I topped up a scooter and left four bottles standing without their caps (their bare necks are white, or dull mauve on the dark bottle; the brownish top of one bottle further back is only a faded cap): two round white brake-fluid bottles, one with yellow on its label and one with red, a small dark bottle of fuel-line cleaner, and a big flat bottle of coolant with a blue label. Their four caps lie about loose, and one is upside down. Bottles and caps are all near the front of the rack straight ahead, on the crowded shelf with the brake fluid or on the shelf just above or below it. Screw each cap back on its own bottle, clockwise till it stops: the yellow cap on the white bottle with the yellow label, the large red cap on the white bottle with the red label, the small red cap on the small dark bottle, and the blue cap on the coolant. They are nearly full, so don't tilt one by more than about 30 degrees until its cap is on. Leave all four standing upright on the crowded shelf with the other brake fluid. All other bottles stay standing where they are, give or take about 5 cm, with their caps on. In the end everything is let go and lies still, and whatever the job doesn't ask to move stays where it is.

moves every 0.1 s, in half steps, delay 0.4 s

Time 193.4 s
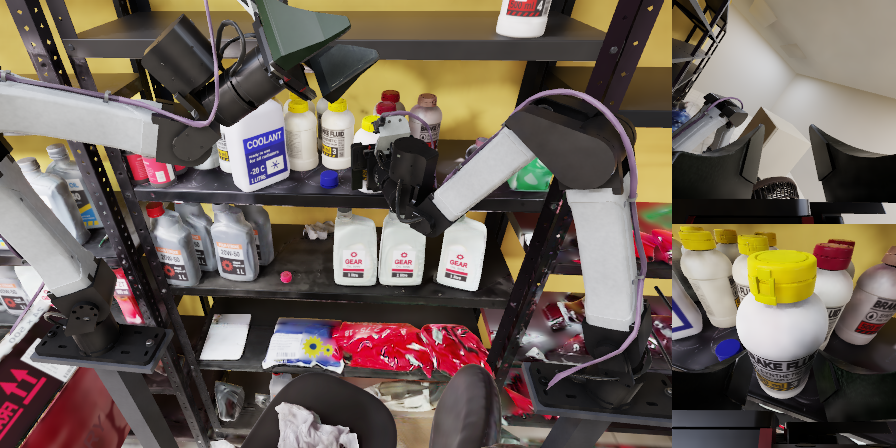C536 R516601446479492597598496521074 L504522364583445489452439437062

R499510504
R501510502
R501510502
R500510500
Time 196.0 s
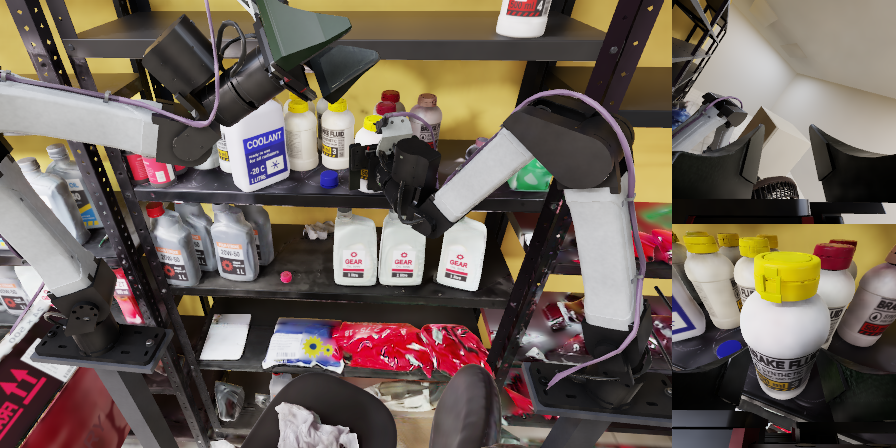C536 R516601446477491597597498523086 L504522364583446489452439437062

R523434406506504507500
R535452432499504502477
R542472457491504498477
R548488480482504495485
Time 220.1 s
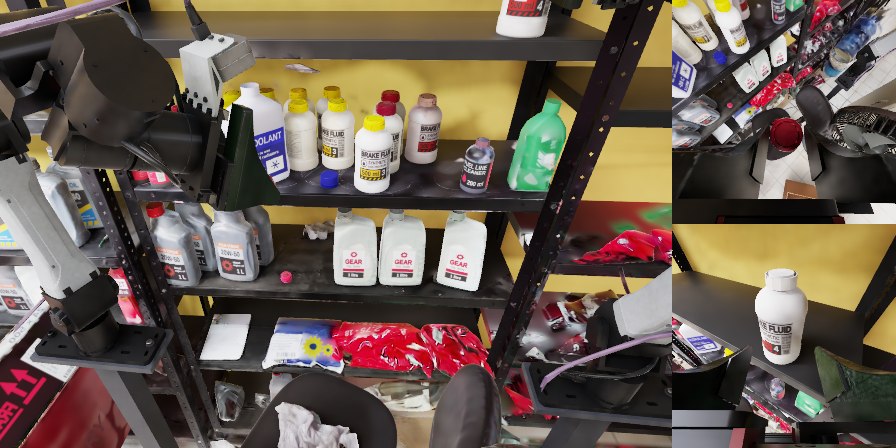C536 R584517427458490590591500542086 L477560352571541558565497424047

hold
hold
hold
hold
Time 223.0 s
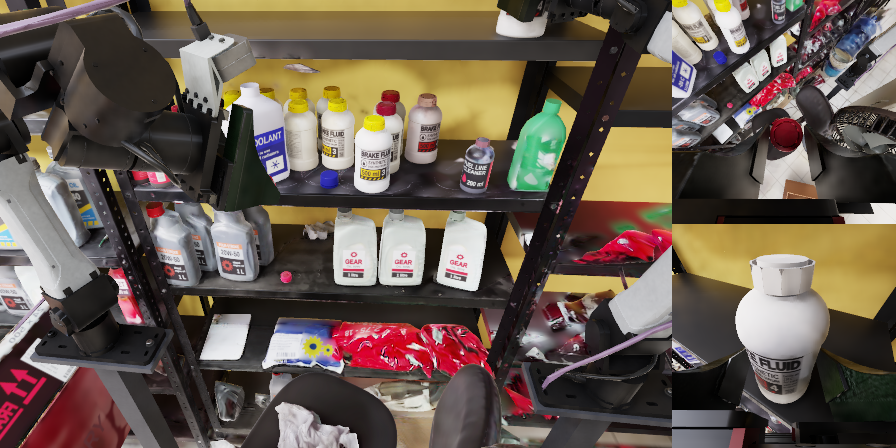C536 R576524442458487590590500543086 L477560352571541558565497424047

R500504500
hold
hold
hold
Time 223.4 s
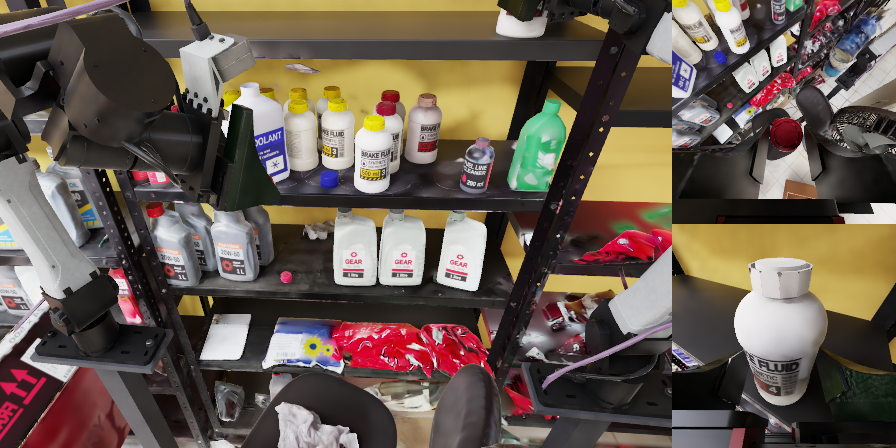C536 R576523443458486590591500542086 L477560352571541558565497424047

R500500500500498500460
R500500500500498500460
R500500500500500500460
R502500499500500500460
R502500499500500500460
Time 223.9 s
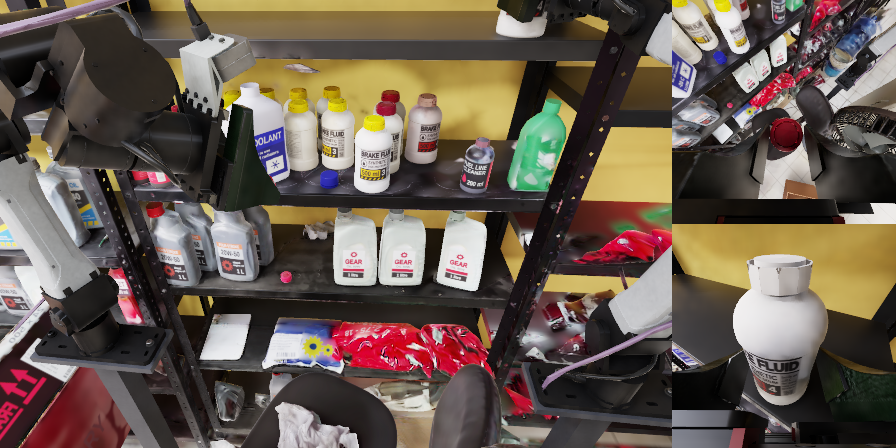C536 R576524443458487590591500542080 L477560352571541558565497424047

R500484500510500499490 L497504505500514500490
R499468498520500498490 L496506509498528501490
R499452496529500500490 L494510514498540501490
R500436494539500499490 L494502516497548497490
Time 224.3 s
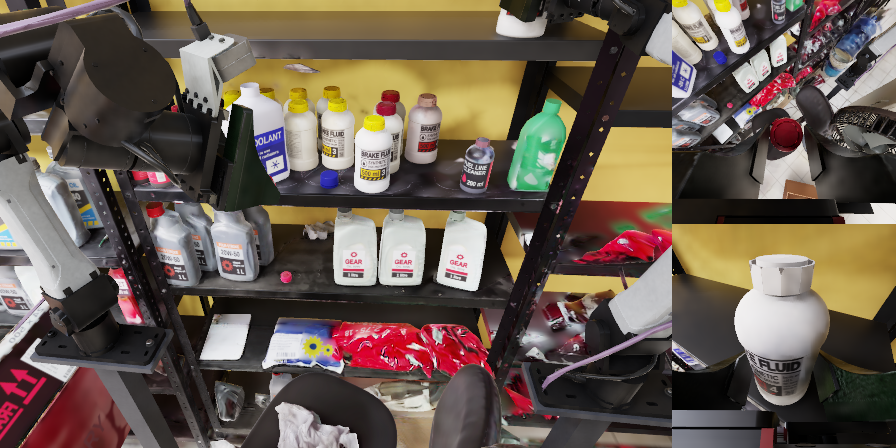C536 R576524443458487590591500542073 L477560352571541558565497424047

R500414492535500498490 L500504508500554492490
R501394487532500497490 L508512500504560491490
R500386485530502496490 L512518492506562490490
R502378479530502496490 L515516487506566486490
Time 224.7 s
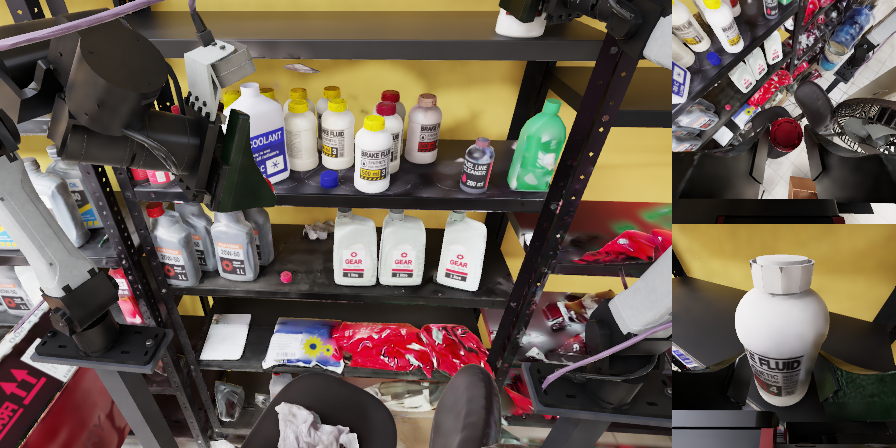C536 R575523443458484589590500543074 L476562354575543550557497418047

R501378460534502497490 L516516483507566481490
R502380448537502498490 L513516480510568476490
R505380422541502497490 L513500473508554477490
R505380422539502497490 L514486467505540480490
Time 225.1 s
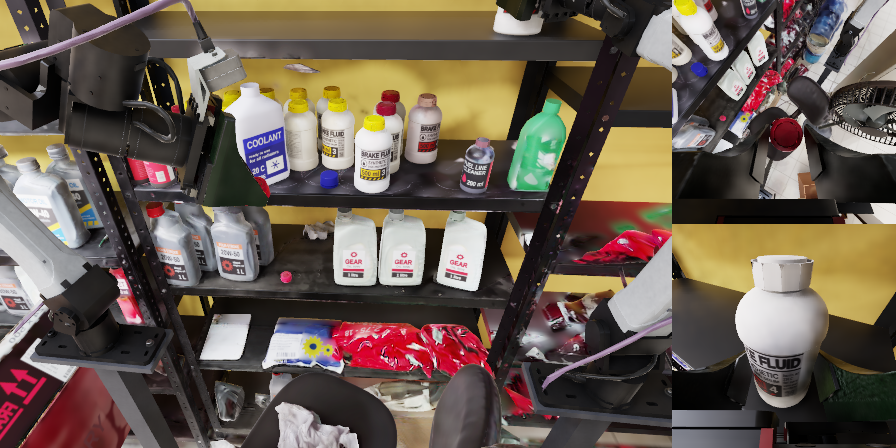C536 R575523447458485589590501543074 L474566359584542533538496408047

R507380400539502497490 L516476468503528482490
R504380403539500497490 L511482478503518487490
R502378410541500499490 L506488484503514489490
R501378423541500499490 L505490488501510489490
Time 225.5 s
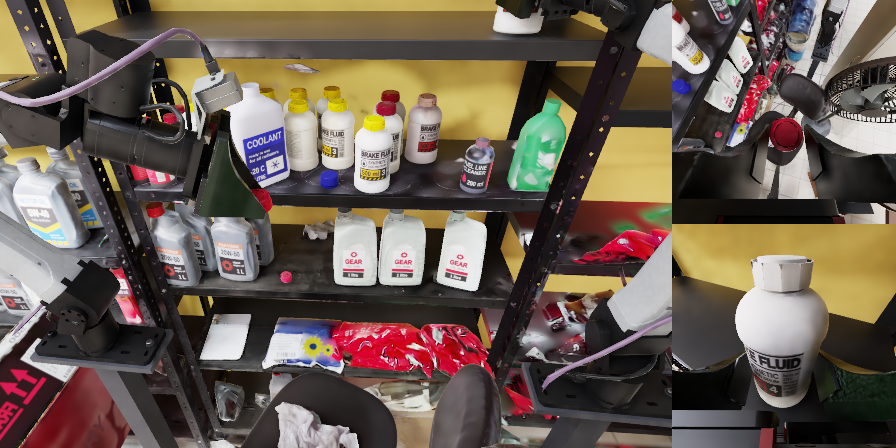C536 R575523447458487590590501543074 L474571361591539515517497402047

R500370411543500498490 L504492493502508491490
R500370411543500498490 L501490496500504494490
R500370413543500498490 L502492499
R500370419546498500490
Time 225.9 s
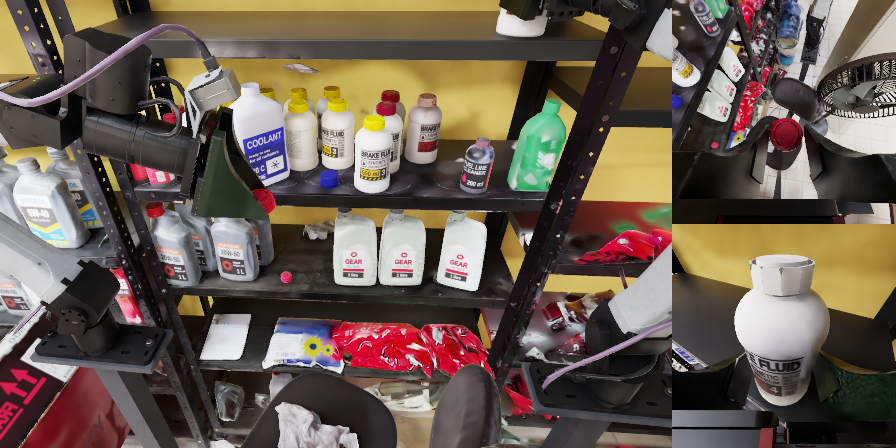C536 R576524443458489590590501543074 L476570358593536508509497400047

R498370428548498499490
R499368430548498499490 L499504502
R499368432548500499490 L499504502
R500370434548500499490 L499504502
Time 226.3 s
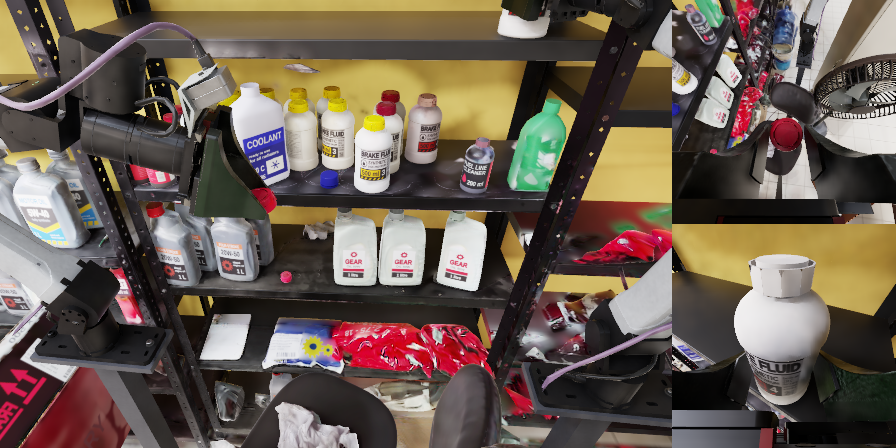C536 R576524440458490590590501543074 L476569356594533505506497400047

R498368419546500500490
R476386413539500499490
R455412413532500497490
R457438442524500497490
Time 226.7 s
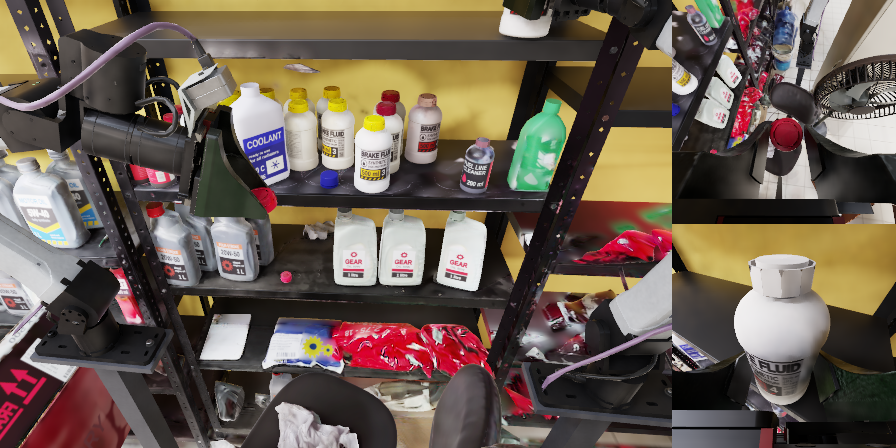C536 R576522438458489590590501543074 L476569357594533505506497400047

R453478459514502498490
R463510479508510498490
R460536484501514498490
R472532496501512498490
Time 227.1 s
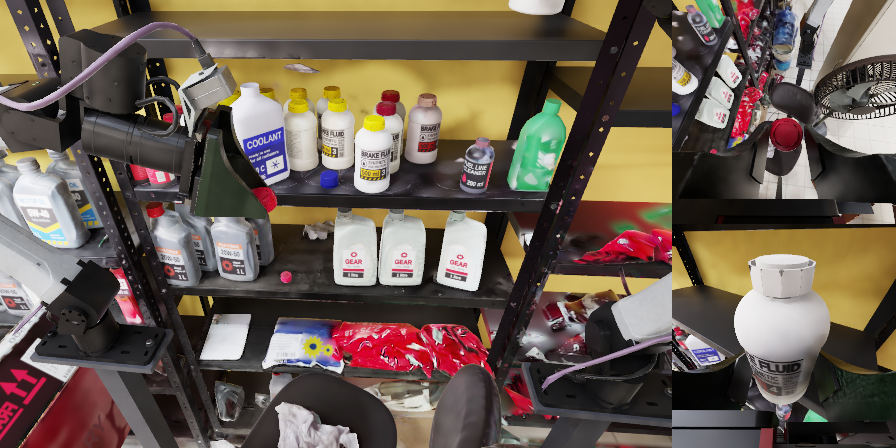C536 R573512427457480588590496543074 L476569357594533505506497400047

R474526495505514496490
R473518491510516499490
R464518483513516501490
R471496485515510502490
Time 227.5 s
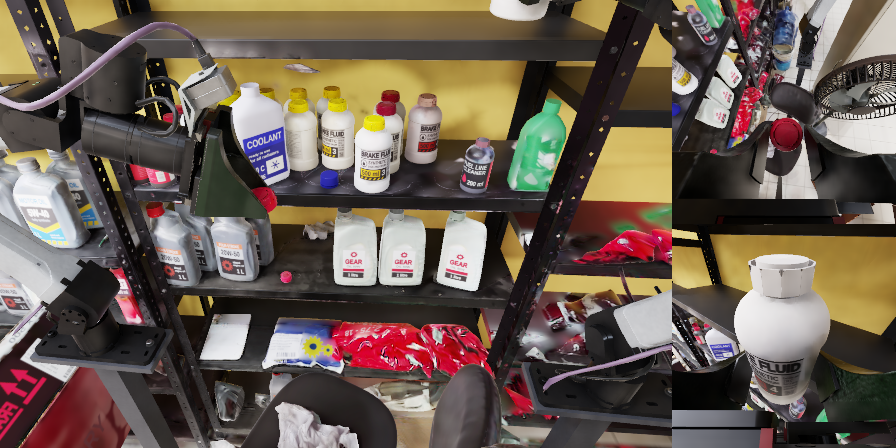C536 R561513416451479584587494549074 L476569357594533505506497400047

R474490489518512505490
R473490491521514507490
R463502486521514507490
R466484491521508509490
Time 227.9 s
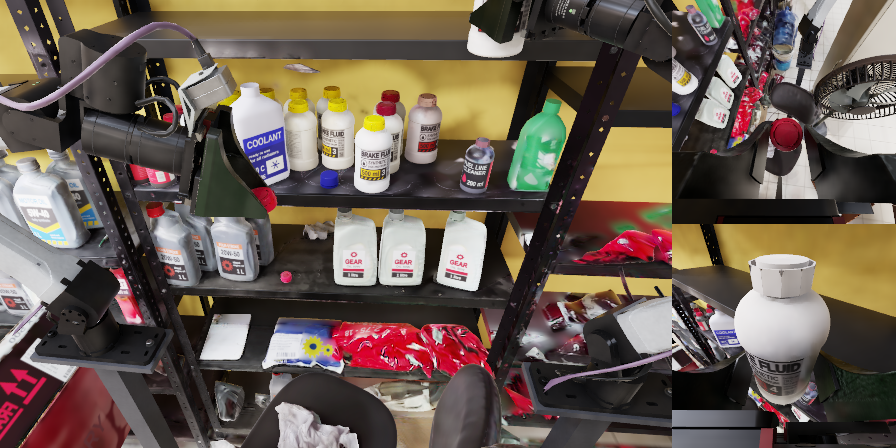C536 R552525411449487585586493550074 L476569357594532505506497400047

R467476493522510512490
R467470493525512516490
R459480489526514518490
R464472489523508516490
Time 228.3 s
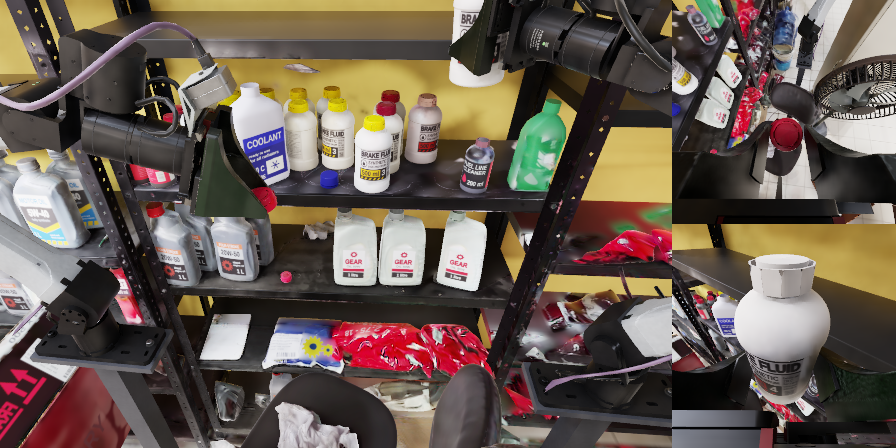C536 R545534407449493586586490550074 L476569357594532505506497400047

R465476487521510517490
R466474489520512519490
R456486485519512522490
R459484489516508520490
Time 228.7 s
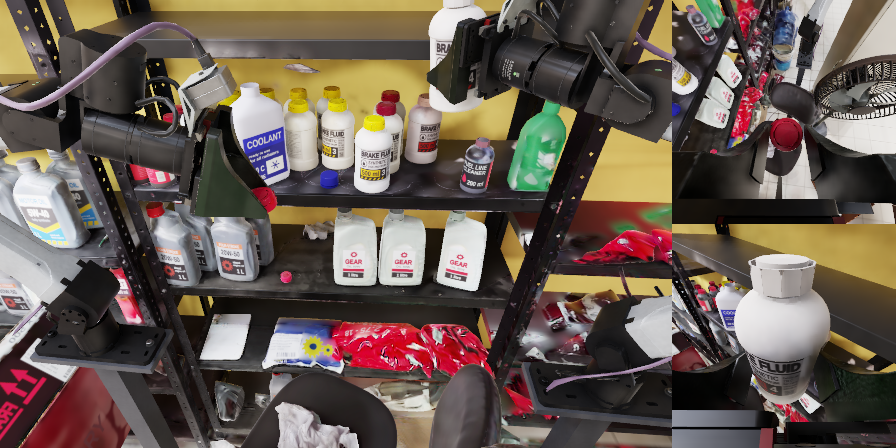C536 R538542403448495585585486551074 L476569357594533505506497400047

R456494490513508517490
R452502491513510515490
R441516481511510516490
R448510486510506514490
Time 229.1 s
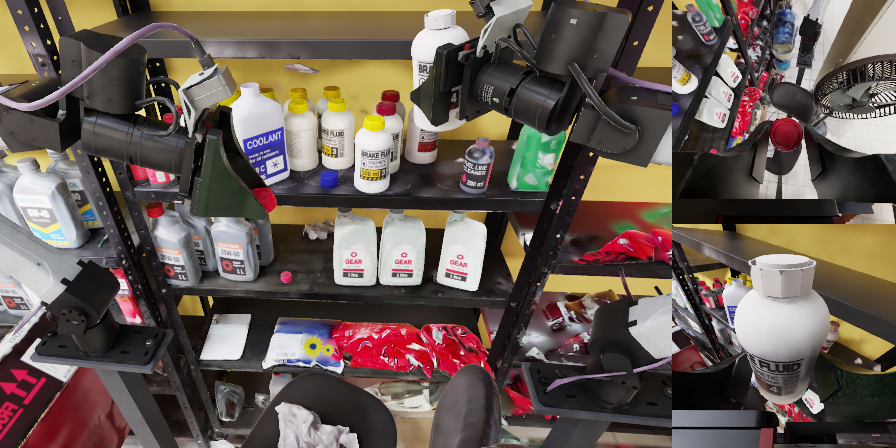C536 R532547399448493585585485550074 L476569357594533505506497400047

R450514483508506512490
R453514482508508514490
R445520474507508517490
R452514478506506515490
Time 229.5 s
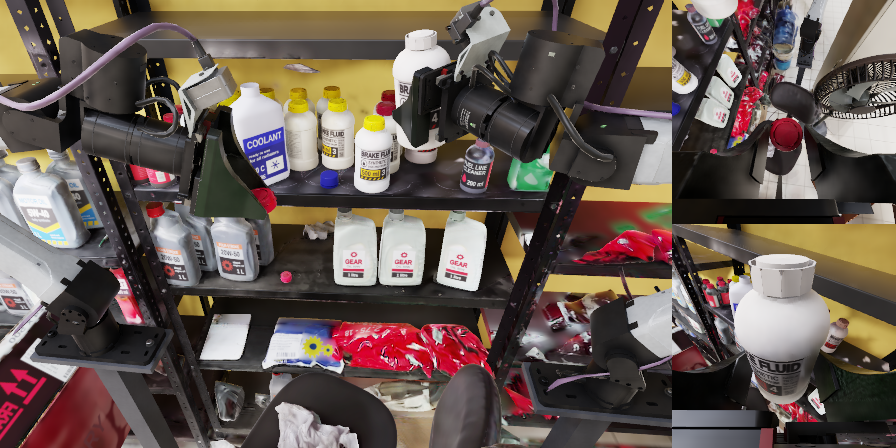C536 R525552395449492586586484549074 L476569357594533505506497400047

R451522474503506512490
R453526472503508512490
R447534465503506512490
R454530471503504510490
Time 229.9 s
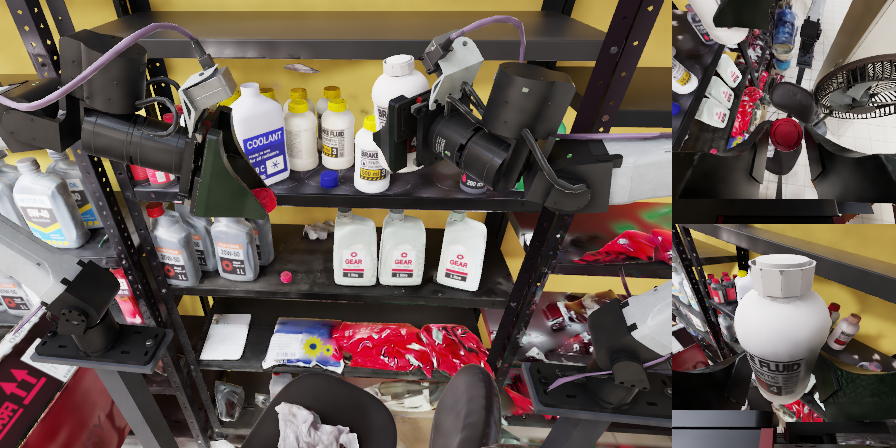C536 R518559390449491586586484549074 L476569357594533505506497400047

R456538471502504508490
R455540467500506508490
R449548458500506508490
R455544465
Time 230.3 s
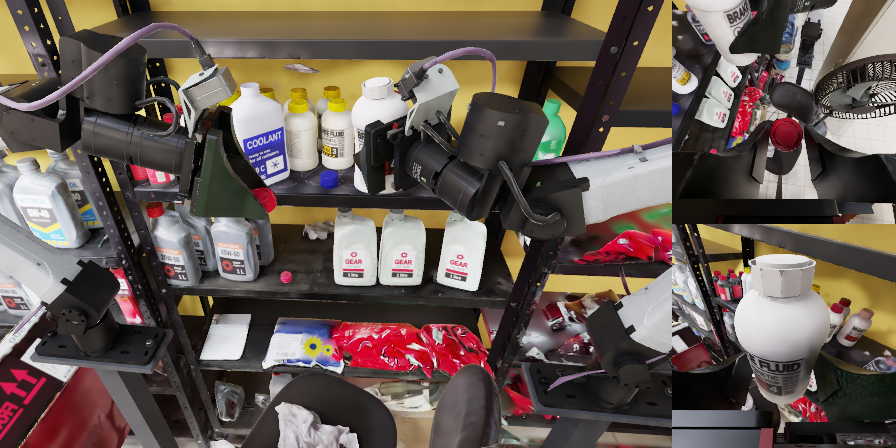C536 R511565385450491586586485548074 L476569357594533505506497400047

R459550464501502504490
R461552463499504504490
R454562455
R459554459
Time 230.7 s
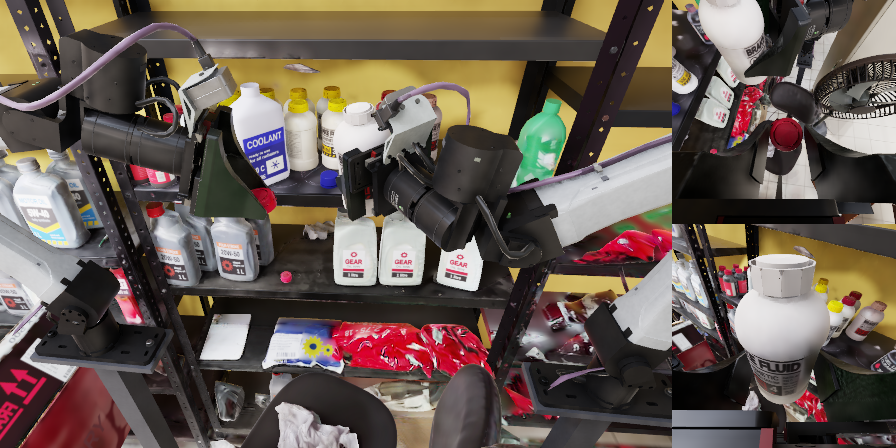C536 R504571380451491587587486547074 L476569357594533505506497400047

R459556458500500500490
R461554459498502501490
R458558454
R461552459
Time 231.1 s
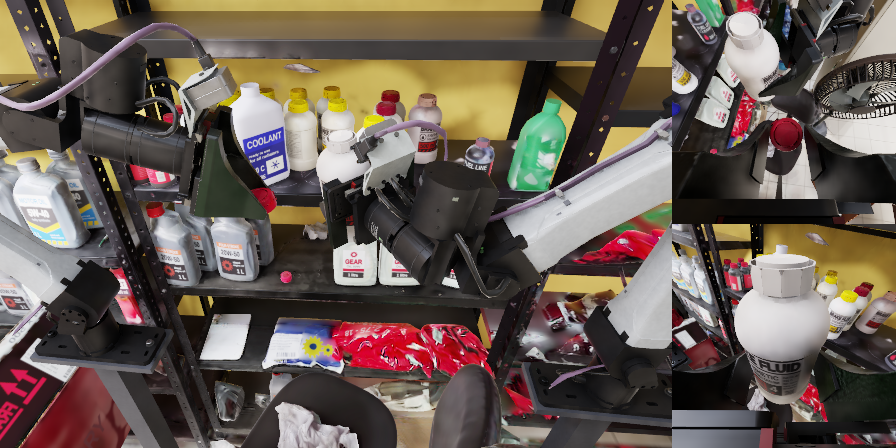C536 R500577375452491588588487546074 L476569357594533505506497400047

R462542461
R468528467497502505490
R469524469498502507490
R471526471
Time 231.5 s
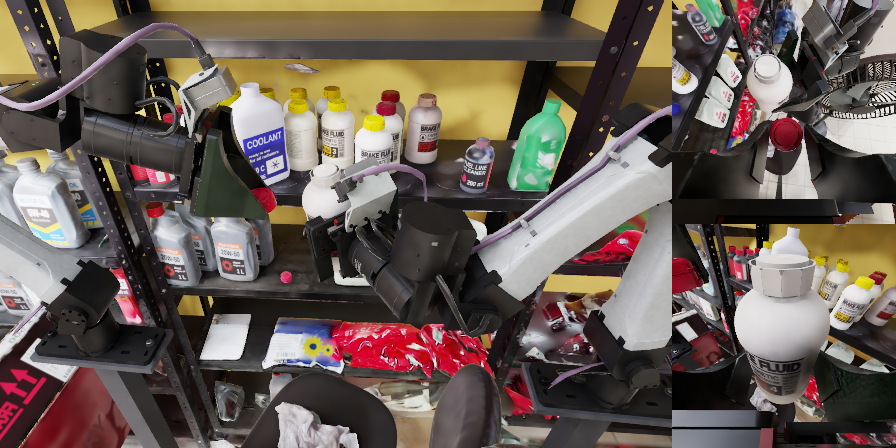C536 R494588368452494588587484547074 L476569357594533505506497400047

R473530472
R476530475
R477528477
R477526477
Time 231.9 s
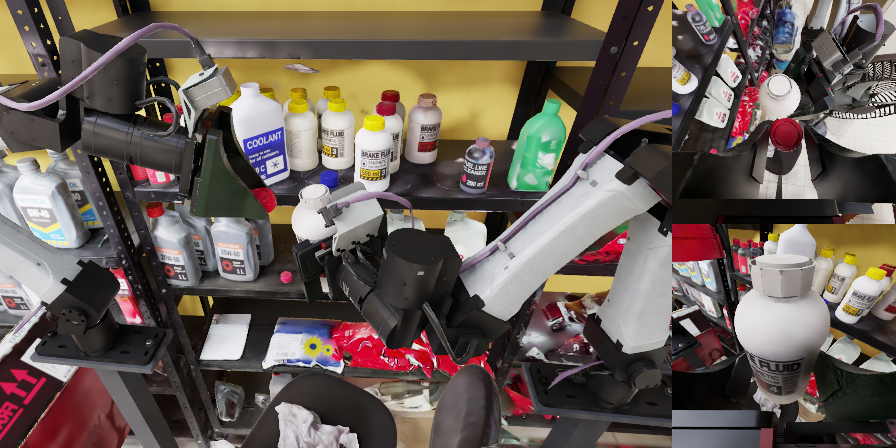C536 R491592364453494588588486546074 L476569357594533505506497400047

R475526476499498498490
R476528475
R478526479
R481526483
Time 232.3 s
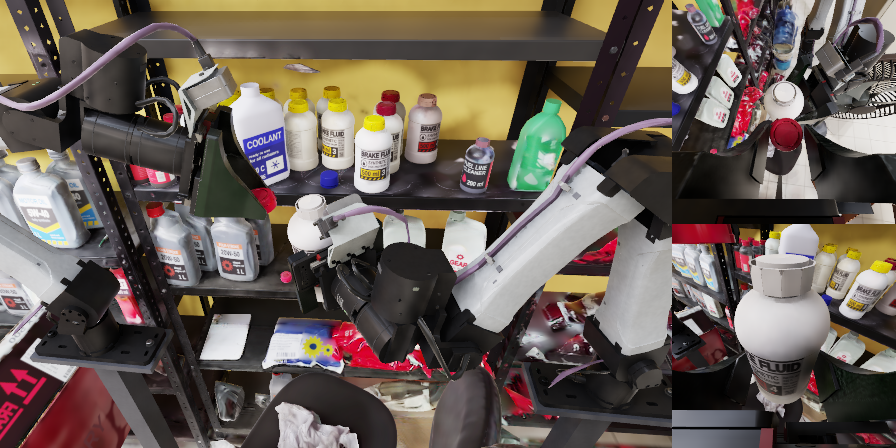C536 R489594362454494588588487545074 L476569357594533505506497400047

R484526486500498494490
R484522486
R484522486
R485520485501496496490
